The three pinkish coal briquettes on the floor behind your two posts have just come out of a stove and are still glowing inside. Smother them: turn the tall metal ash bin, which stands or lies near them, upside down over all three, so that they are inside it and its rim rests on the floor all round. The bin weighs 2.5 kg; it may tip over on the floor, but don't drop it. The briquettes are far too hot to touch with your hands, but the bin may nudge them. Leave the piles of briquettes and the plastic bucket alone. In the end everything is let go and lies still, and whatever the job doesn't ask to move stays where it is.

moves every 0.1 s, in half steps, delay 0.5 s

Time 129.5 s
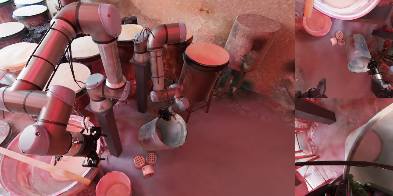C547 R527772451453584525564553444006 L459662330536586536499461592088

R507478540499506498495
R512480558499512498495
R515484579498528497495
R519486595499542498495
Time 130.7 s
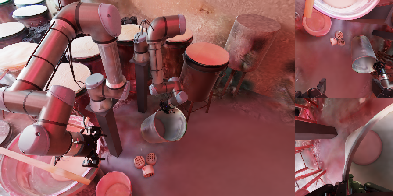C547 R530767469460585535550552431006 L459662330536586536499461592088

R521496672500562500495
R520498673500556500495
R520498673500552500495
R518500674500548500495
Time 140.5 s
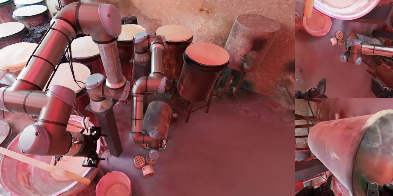C547 R512825441494556583486582444056 L459662330536586536499461592088

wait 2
R502498496 L507504508
R506498494499498503500 L512508516503498501500
R511496487494496506500 L528518537509492500500
R519494480492492509500 L540526555513486499500
R528492473487488514506 L561540587522478499500
R538486462483484519506 L576552613530472497500
R556484457477478524511 L590566647539464496500
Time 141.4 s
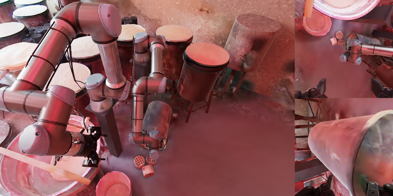C547 R512825441494555583486582444056 L459662330536586536499461592088

R569486456475476528511 L602574672545458495500
R585490463472472532514 L604582692550452495500
R596496471470470533512 L604588705553450496500
R603504488469468534516 L599594713557448495500
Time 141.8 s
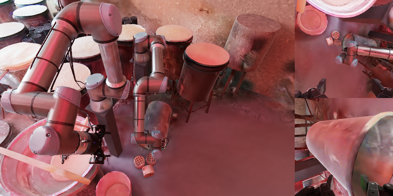C547 R514825440490557581485580442056 L464665336534584542495457590088

R608510501470468536514 L595598717559448494500
R607516515469468534516 L589602718562450495500
R604522526470468533514 L586604720563454494500
R597524533471470530509 L579606722565460498500
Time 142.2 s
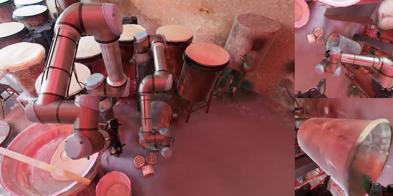C547 R522824436476563574482572433066 L476674355527574561480442579088

R590526537473470529507 L573606723566464499500
R581526537474474526500 L568604726567470501500
R574526538474474524500 L563602729567476506500
R566526539475478521500 L559596731567484508500
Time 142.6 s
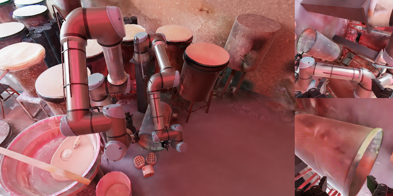C547 R535826436457566562482561423080 L488686380513556582463426557088

R560526537477478520500 L557592734565490514500
R554522531476480518500 L555590735563496517500
R551518526477482516500 L553588736559502524500
R548516524476484514500 L555590735552508531500
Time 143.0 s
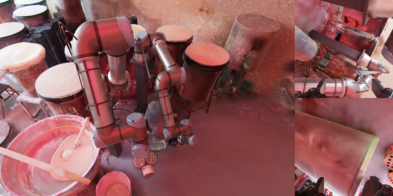C547 R545828440444566549485551415088 L496697403501535594456416532088

R546514520477484513500 L557592734546514536500
R543514519478486510500 L562602727536520539500
R540516519478486510500 L564610723527524544500
R539518520480488509500 L569626711514528545500
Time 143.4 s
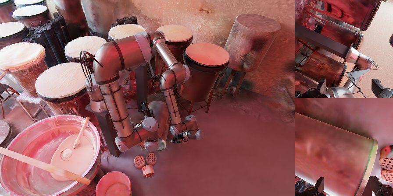C547 R553832445433565535490539409088 L505710434494504600459409501088

R537520521479488507500 L574640704504530548500
R534526524481490506500 L578656690490532547500
R532530528481490506500 L582668681480534546500
R529540532481492504500 L583678667469536543500
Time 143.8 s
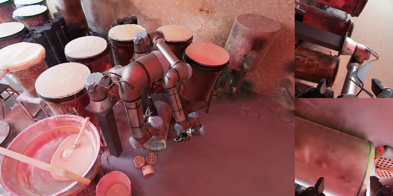C547 R558833447428564526494531405088 L511719459498485599469406485088

R525546536481494504500 L585684654463538540500
R520556539483496503500 L581680636456540536500
R517564543482498501500 L579672619451540532500
R513572543482500501500 L562658601450540529500
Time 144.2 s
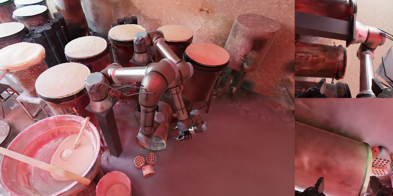C547 R564836450424564515498522402088 L522737487515482597487402484088

R509578541483502498500 L545646587449538527500
R506578536482504496500 L519622570453534522500
R503574530484504495500 L499602556458532519500
R501560522485504494500 L488576539468524516500
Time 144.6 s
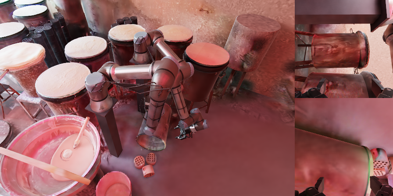C547 R567841454423563509501514401088 L533758506533499595503400498088

R502546515488504495500 L481554527477518513500
R500528509494504497500 L484532516486512508500
R502516503 L489516509491506505500
R501508502 L494508506
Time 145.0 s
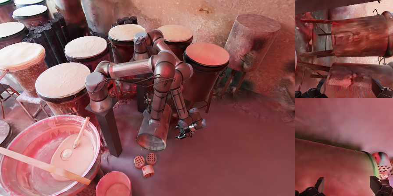C547 R568849459423564505500508400088 L539774516545520587514402516088

R502504499 L497502502
hold
hold
hold
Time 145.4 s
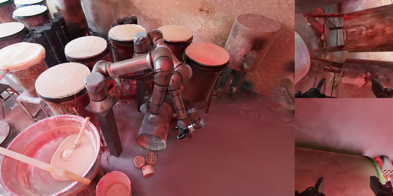C547 R568856461424566503498502400088 L537783521551535578523406526088

hold
hold
hold
R497506499497500499500 L493506504498502501500
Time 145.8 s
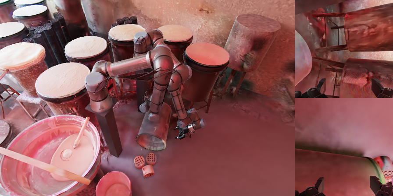C547 R568857462425566503498502400088 L537784521552536577524407528088

R496512500495500498500 L488510507497504502500
R496526500492504498500 L465526511491508505500
R497538502488506495500 L445538513487510510500
R498548501484508493500 L410558512482512513500
R501556497483510491500 L381572512478512517500
R502560495480512488500 L350590507476510518500
R501562490480514488500 L327604503474508519500
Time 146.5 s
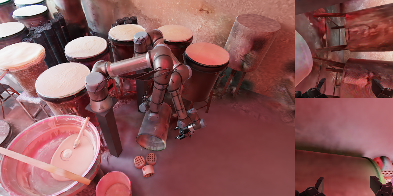C547 R568858461425566502498501400088 L536784521552537577524407528088

R503558489479514487500 L316620496475504516500
R503554489480514488500 L312634492474500515500
R504550495481512490500 L323652487473496506500
R504548500482510492500 L334668486475494500500
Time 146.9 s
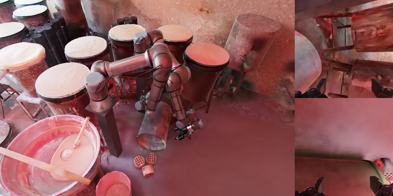C547 R568863462427568501495495400088 L527790523554545572530411533088

R503544510484508495500 L360686485475490489500
R502544520486506496500 L384700485476488482500
R499542535488502500500 L412714487477486472500
R496542546492498502500 L437722490479486463500
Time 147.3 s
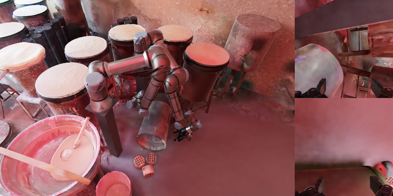C547 R568869461430571499489488401088 L509802524552554566536416541088

R491542560494496506500 L466726496482488453500
R488542573496494509500 L488726502485488444500
R483540583500490512500 L510712510487490436500
R479540592502488515500 L528698517489492432500
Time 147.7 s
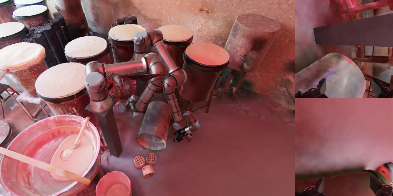C547 R568876461432573496484481403088 L489825522551561561533421552088

R474538597504486516500 L541668523495496430500
R469536600505486518500 L550644527497498430500
R468532594507486517500 L550608527500502436500
R469526587506488515500 L549580525504502442500
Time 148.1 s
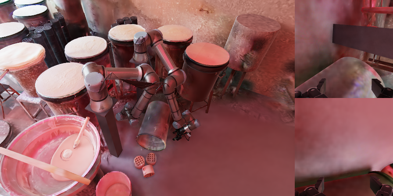C547 R568881468431572494486478404088 L484852522558556559515421560088

R474520568505490513500 L539552520504504454500
R478516551503492510500 L529532516504504466500
R485510534502494508500 L517518509503502477500
R491506521 L509510504502502487500
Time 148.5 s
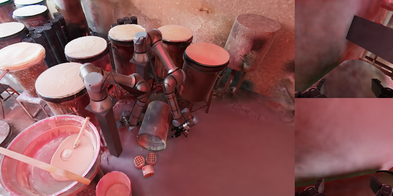C547 R565886479427567491492478403088 L489874525570539559490422562088

R495502512 L504506502501500493500
R498500505
hold
hold
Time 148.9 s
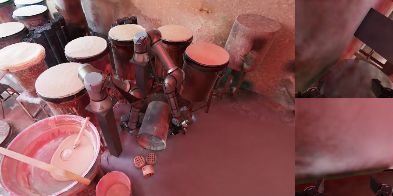C547 R562888487424564489497480402088 L494881527577524559476425562088

hold
hold
hold
hold
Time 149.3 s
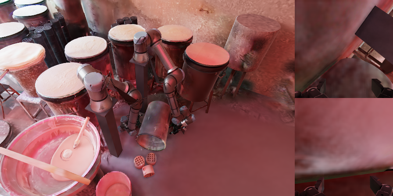C547 R561889490423562489499481402088 L495882528579519559472426561088

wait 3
R496500500 L507500496
R489502501 L513502495
R481502504 L525502491
R474500503 L534502490
R474494503 L534496490
R474490503 L530492492
R482482501501500497500 L521486493
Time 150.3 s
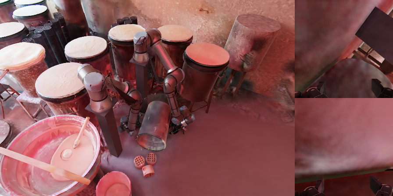C547 R560889490422562488499481402088 L495883528579519559472426561088

R489478497501498497500 L515478494502502499500
R496474493 L510474494502504499500
R500472491502496496500 L506472494
R500466488504496495500 L505464493501506497500
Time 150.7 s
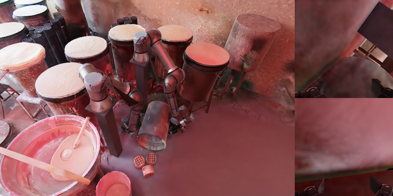C547 R557889491422562488499481402088 L498883527579519559472426561088

R501460486506496494500 L505458493501508497500
R500446479516498491500 L509434488501512497500
R499432473525500491500 L511416482502514496500
R496418461537504493500 L511398471502518499500
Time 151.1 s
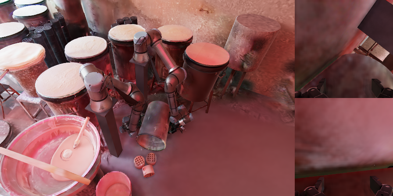C547 R556887491423563488500481402088 L500881526579519559472426561088

R493408451547506498500 L508384461500520500500
R490398441547504506500 L505376451498520504500
R487392436544502512500 L503372443494520506500
R485388428533496518500 L499374436493520508500
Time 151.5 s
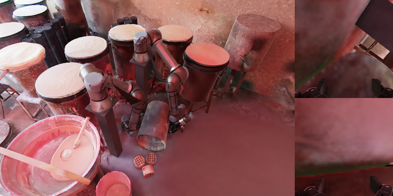C547 R556883490425565488501483402088 L499878525580519557474426562088

R482388423524492523500 L497376433493520511500
R482394423516488523500 L498388432491520512500
R483400425511488524500 L499396434491520512500
R483416434507490521500 L500412443493520511500
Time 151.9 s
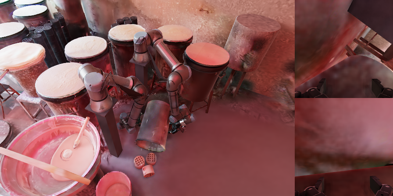C547 R556874485426567500499498400087 L499866521584520551479426564088

R485428442505492518500 L501426449493520508500
R489446456503494514500 L503444461496516505500
R490460466503494510500 L505458472497514502500
R494474478501496506500 L505472484498508501500
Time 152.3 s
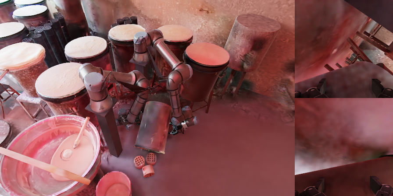C547 R554861477421561507500512401087 L498852513586525543487427568088

R497482486 L506482490
R497490490 L505488497
R497492495 L506492499
R497494495 L506494499
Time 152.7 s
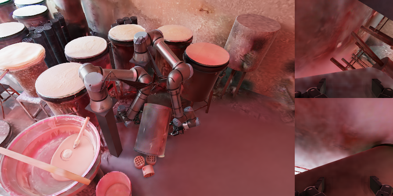C547 R552852470416554505503515401087 L497842506588531536496429571088

R498496497 L507496501
R498496497 L507496501
R498498497 L507496501
R498498497 L507496501
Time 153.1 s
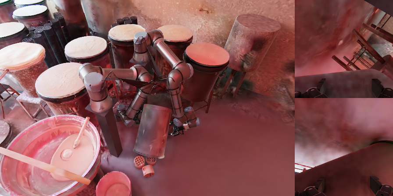C547 R551849467415552504504515401087 L497840504589532533499430571088

R498498497 L507496501
R498498497 L507496501
R498498497 L507496501
L505496502
L505496502
L505496502
L505496502
R497492495 L505492497499504498500
R496488489502500503500 L505486493500506500500
R492474474503498505500 L504474479498512501500
R489462460502496508500 L504462466497518502500
R485448442502496508500 L504448450494528501500
R482438427504494507500 L502438435491538500500
R481434421504496507500 L503434427490542499500
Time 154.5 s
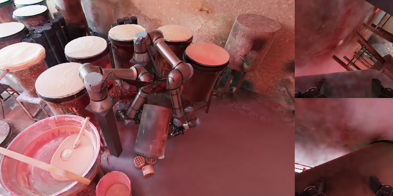C547 R551849467415552504505515401087 L497839504589532532499430571088

R481434417504496507500 L502434423488546500500
R481436417504496507500 L500436422488546500500
R481438417504496507500 L499438420489546501500
R480442415503496505500 L495440418490544503500
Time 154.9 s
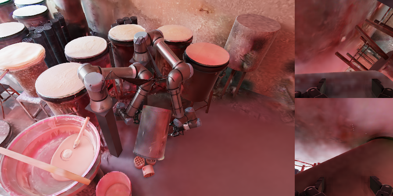C547 R550845463413550503505516401087 L497836500591534525505431572088

R479444413503496505500 L493442414491544505500
R477446410 L491448411494540506500
R477450407 L489450407495538507500
R477454407 L487456408496534509500
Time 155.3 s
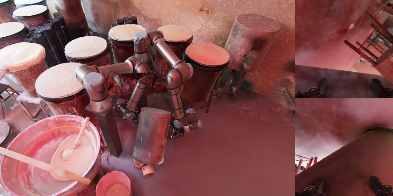C547 R548837454412547503507518402087 L497828491593535507519435573088

R478458409 L486462407499530510500
R486452414 L479454418501526511500
R496444420 L470446427503522510500
R507422432 L464422445505516509500
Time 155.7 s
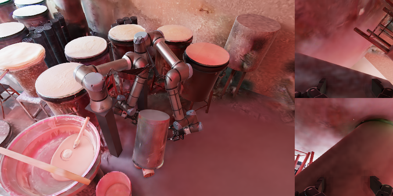C547 R545831444411545502508519402087 L496822480592537489533438571088

R518400439499502498500 L459400459504512507500
R519382452 L465384471503508505500
R515372466 L476374482502506503500
R510376481 L484378488
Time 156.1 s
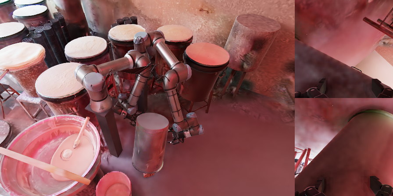C547 R543826434411545502508520402087 L495817470589540477545440566088

R505384488 L492384493
R503400494 L495400496
R501414497 L497416499
R501434497 L499436498
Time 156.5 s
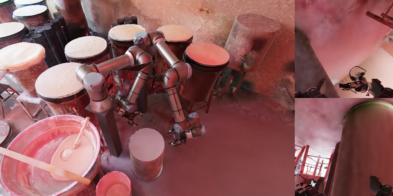C547 R545815426411545502508519402087 L490806464586544473550440562088

R499452498 L500452500
R501468497 L500470500
R501480497 L500482500
R501488497 L500490500
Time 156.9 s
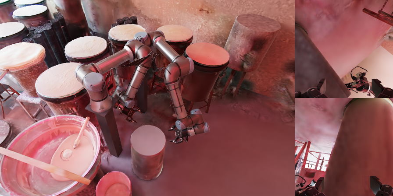C547 R545802425411545502508519402087 L489793463585544472552440562088

R499492498 L500494500
R499496498
hold
hold
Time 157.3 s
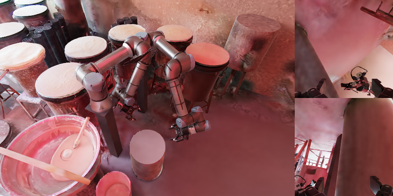C547 R545795425411545502508519402087 L489786463585544472552440562088

hold
hold
hold
hold
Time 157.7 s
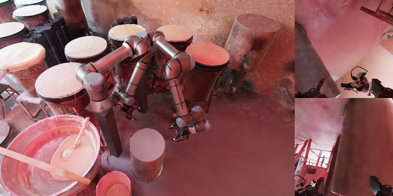C547 R545794425411545502507519402087 L489785463585544472552440562088

hold
hold
hold
hold
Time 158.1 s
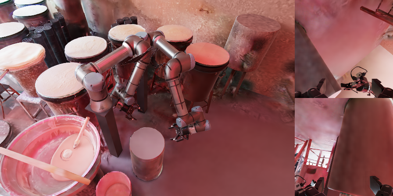C547 R545794424411545502507519402087 L489785463585544472552440562088

hold
hold
hold
hold
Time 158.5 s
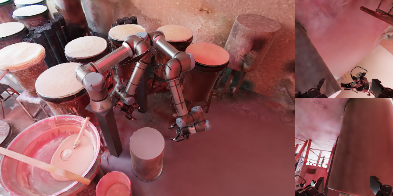C547 R545794424411545502507519402087 L489785463585544472552440562088

hold
hold
hold
hold
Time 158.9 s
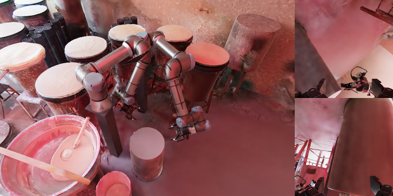C547 R545794424411545502507519402087 L489785463585544472552440562088

done
